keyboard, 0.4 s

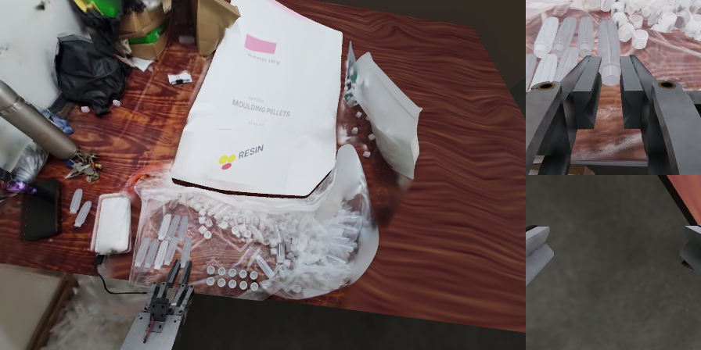R 365 503 -187, 1 96 29, 72 -21 66, 83. L -135 593 58, 8 55 83, 100 0 -9, 14. Camera 651, 8 88 47, 100 -9 0

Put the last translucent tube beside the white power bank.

L> a14 r3 w3 x6
